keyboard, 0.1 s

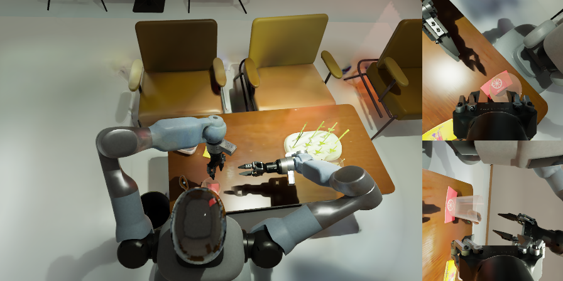R 154 1051 437, -98 18 -4, -18 -98 -7, 92. L 51 1058 423, 8 97 -23, -60 -14 -79, 59. Camera 1231, 2 87 50, 100 -2 0

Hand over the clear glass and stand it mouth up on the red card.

esc
